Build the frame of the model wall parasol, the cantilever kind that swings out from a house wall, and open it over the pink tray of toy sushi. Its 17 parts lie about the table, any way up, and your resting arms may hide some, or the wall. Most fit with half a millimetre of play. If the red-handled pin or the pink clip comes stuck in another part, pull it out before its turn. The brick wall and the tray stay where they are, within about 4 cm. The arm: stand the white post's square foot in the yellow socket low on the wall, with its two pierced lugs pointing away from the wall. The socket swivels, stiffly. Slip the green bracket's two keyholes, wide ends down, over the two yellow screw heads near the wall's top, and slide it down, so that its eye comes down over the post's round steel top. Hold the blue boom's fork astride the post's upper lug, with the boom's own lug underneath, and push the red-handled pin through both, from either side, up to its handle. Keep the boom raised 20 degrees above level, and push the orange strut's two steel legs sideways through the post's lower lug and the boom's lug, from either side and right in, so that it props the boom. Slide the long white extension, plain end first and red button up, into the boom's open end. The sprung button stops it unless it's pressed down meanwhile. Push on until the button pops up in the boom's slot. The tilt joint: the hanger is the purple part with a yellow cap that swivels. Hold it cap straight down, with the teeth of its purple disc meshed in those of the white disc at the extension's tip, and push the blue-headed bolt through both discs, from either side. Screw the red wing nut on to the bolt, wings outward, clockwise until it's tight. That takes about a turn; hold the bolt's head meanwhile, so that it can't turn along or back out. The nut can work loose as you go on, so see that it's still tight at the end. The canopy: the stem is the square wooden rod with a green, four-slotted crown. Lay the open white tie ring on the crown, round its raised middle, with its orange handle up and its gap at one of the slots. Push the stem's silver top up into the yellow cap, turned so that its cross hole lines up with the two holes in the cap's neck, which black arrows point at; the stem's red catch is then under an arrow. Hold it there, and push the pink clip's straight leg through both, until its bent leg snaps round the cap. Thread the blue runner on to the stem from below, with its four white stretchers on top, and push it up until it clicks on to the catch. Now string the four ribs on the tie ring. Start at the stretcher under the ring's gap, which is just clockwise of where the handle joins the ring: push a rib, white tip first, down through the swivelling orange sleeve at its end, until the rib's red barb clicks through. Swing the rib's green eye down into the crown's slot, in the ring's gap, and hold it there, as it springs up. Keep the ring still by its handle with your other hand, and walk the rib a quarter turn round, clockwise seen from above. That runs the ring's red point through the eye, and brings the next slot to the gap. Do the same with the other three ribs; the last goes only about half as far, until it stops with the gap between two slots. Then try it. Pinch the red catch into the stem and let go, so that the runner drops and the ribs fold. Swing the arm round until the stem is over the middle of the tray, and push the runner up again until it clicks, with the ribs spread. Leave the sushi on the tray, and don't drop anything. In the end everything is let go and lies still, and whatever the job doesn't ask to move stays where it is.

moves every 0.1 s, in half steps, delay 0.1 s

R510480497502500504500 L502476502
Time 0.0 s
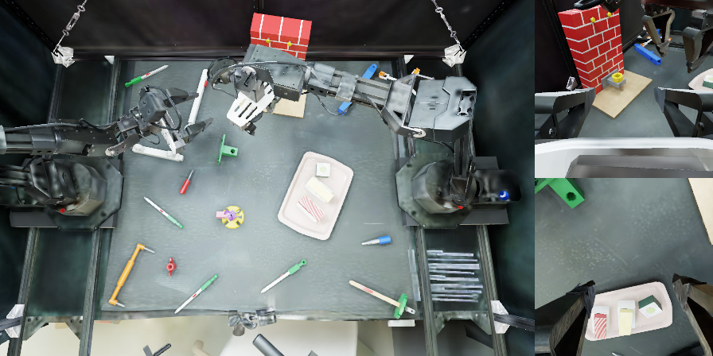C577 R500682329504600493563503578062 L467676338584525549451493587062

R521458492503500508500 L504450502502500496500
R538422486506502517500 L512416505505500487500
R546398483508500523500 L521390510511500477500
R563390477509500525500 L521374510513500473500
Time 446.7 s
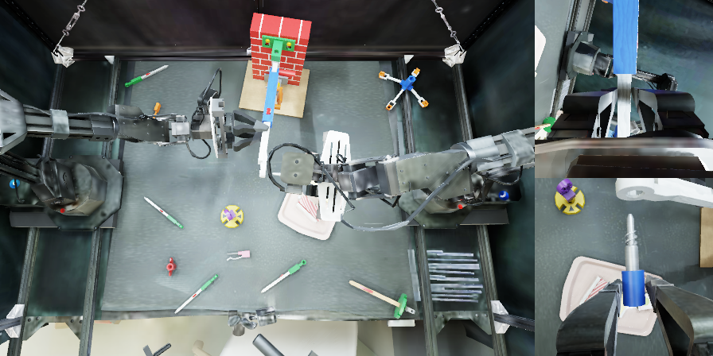C577 R520655289455586522511481598018 L505662315600506506496593465013

R492488497 L499504506
R492490497 L498502504
R492490497 L498502504
R492490497 L497502506
R492490497 L499502506
R492490497 L499504506
R492490495 L497502506
R492490497 L498502504
R492490497 L500504504
R492490497 L499502506
R494490497 L497502506
R492490497 L499504506
R494492497 L498502504
R494492497 L498502504
R494490499 L500502504
R492490495 L497504506
R494490497 L497502506
R494490497 L497502506
R492490497 L497502506
R492490497 L498502504
R494490497 L499504506
R492490497 L497502506
R494490497 L499504506
R488486499 L500504504
R484482502499498506490 L497502506
R482482502501498508490 L497502506
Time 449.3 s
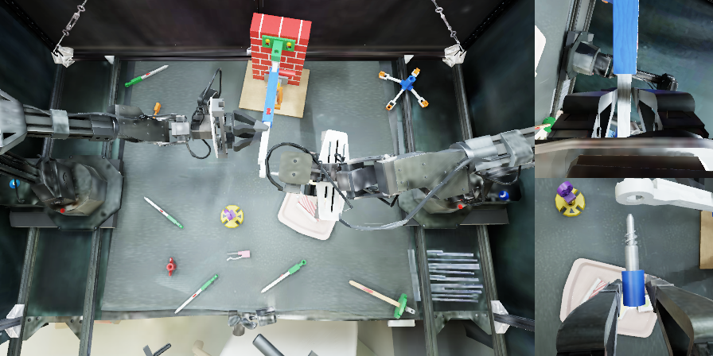C577 R519655289454586522511481598018 L505662315600506506496593465013

R485482504501500508490 L500502504
R488486501499500506490 L497504506
R490488499 L497502506
R496494500 L499500506
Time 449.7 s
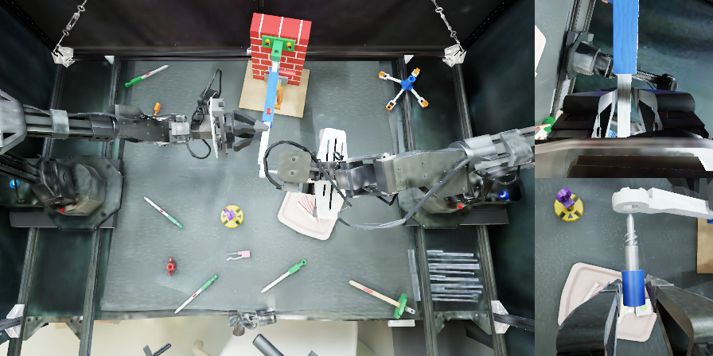C577 R518654290453585522511481597018 L505662315600506506496593465013

R500500500500500500490 L498502504
L497502506
L499502506
L498502504
L500504504
L497502506
L497502506
R496498498 L497504506
L497502506
L497502506
L500504504
L499502506
L500504504
L497502506
R494494499 L497502506
R490490501500500502490 L499502506
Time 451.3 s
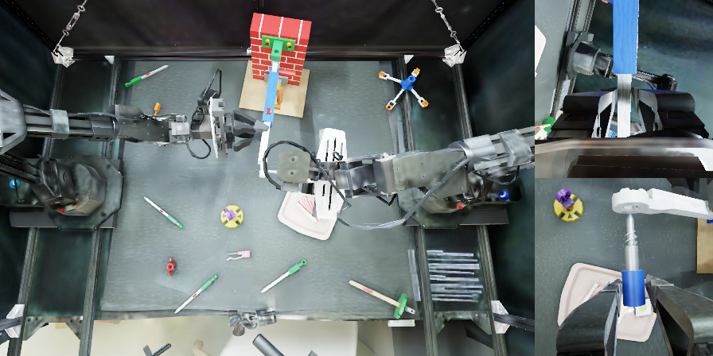C577 R517654290453585522511480597017 L505662315600506506496593465013

R490490501 L500504504
R494492501 L500504504
R498496500 L497502506
L498502504
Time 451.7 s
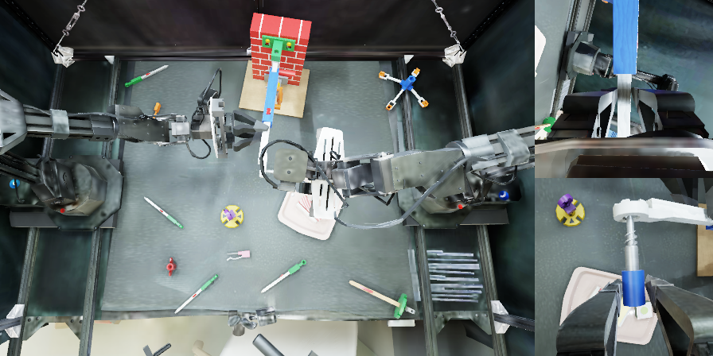C577 R516653290452585522511481598017 L505662315600506506496593465013

R500496500 L497504506
R498498502500500502490 L497502506
R496498502 L498502504
R494498501 L500502504
R490496501 L497504506
R490496501 L497504506
R490494501 L500504504
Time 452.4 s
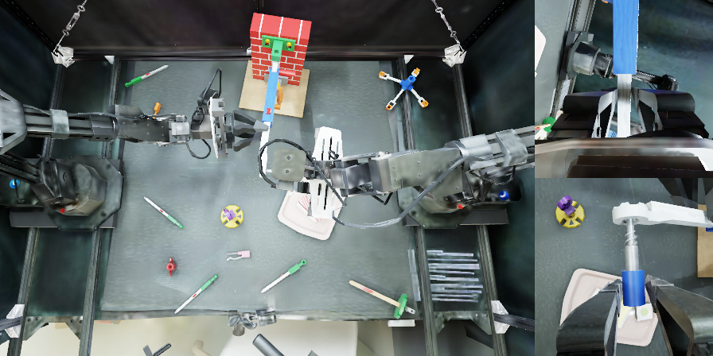C577 R515653290452585522512481597017 L505662315600506506496593465013

R486494501 L499502506
R484496500 L497502506
R484494502 L497502506
R484494502 L499504506
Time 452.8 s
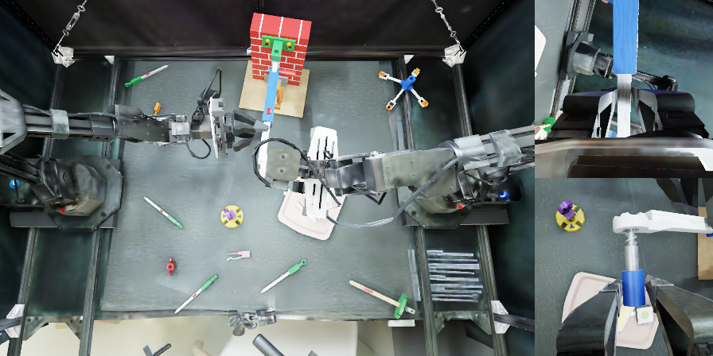C577 R513653290452585522512481597017 L504662315600506506496593465013

R481494504 L499504506
R500500500500500500490 L499502506
R500500500 L499500506
R502500500 L501500506
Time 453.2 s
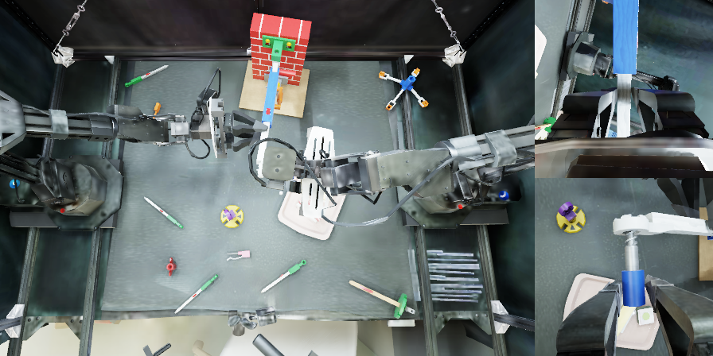C577 R512653290453585522512482598017 L504663315600506506496594465013

R504500500 L501502506
R506498501 L501502506
R506498501 L501502506
R506498501 L501502506
R506498501 L501500506
R506498501
R506500503 L501502506
R508506505 L502502504
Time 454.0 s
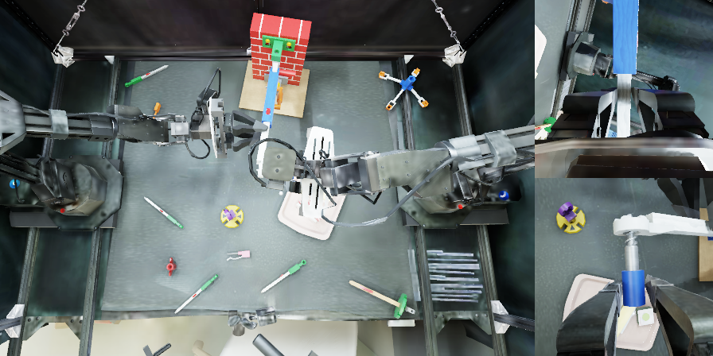C577 R512654290452585522512482598017 L504663315600506506496594465013

R506504503 L502500504
R506502499 L501502506
R505500494 L501502506
R505496492 L502502504
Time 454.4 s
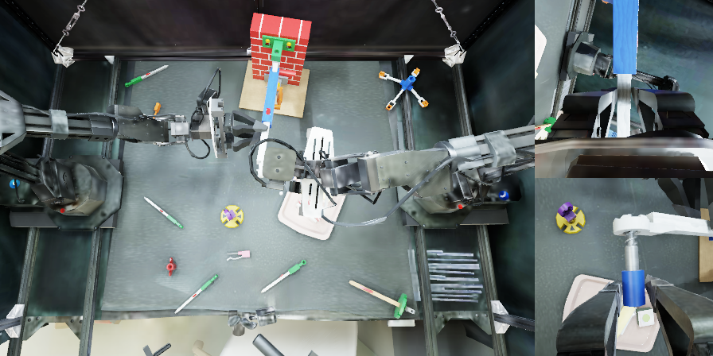C577 R512654290452585522513482597017 L504663315600506506496594465013

R505492494 L501498506
R504486496 L502502504
R502488502 L501502506
R501490506 L502502504
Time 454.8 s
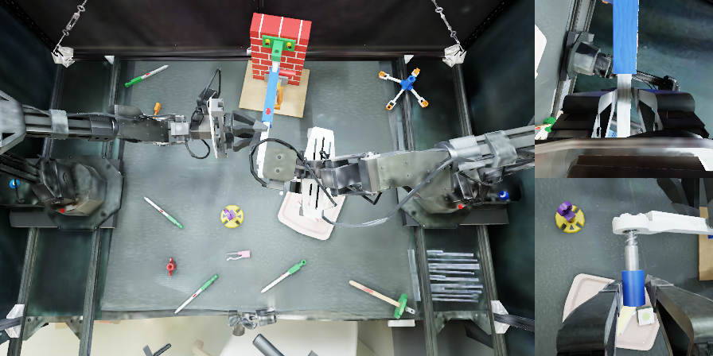C577 R512654290452585522513482597017 L504663315600506506496594465013

R501494508 L501500506
R503500510 L502500504
R503504506 L501500506
R502506504 L502500504
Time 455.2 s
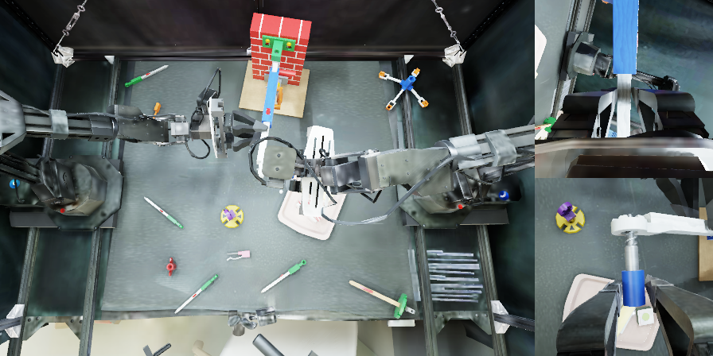C577 R512654290452585522512482598017 L504663315600506506496594465013

R502506500 L502502504
R503506494 L501502506
R503502494 L502502504
R503496492 L502500504
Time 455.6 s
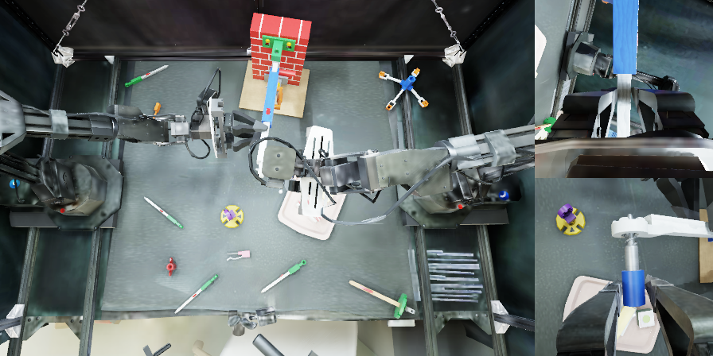C577 R512654290452585522513482598017 L504663315600506506496594465013

R502496496 L502502504
R500492500 L502500504
R496494502 L502502504
R495496506 L501498506
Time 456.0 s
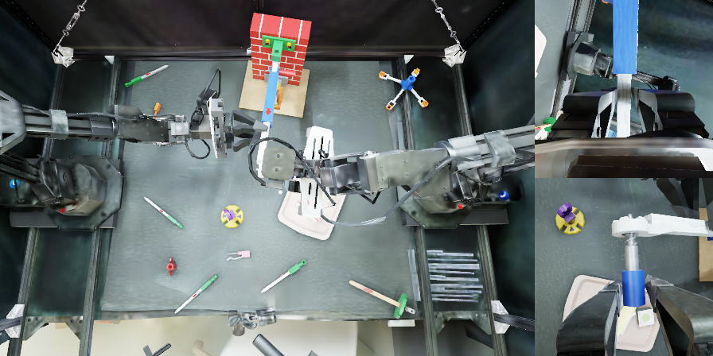C577 R512654290452585522513482597017 L504663315600506506496594465013

R496498504 L501498506
R493498505 L501502506
R492498501 L502502504
R492498501 L502502504
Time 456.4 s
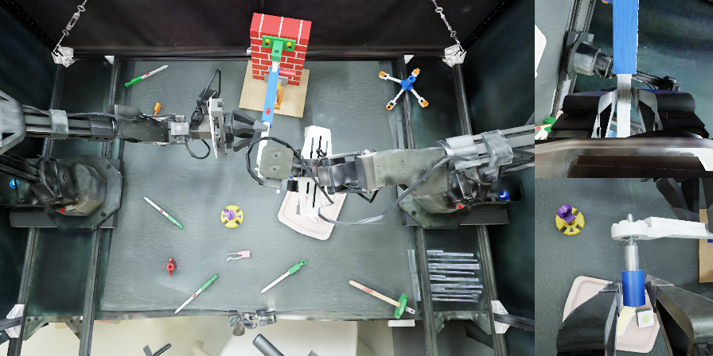C577 R511654291452585522513482598017 L504663315600506506496594465013

R490496501 L502500504
R486496502 L501498506
R484496502 L502500504
R483496504 L502502504
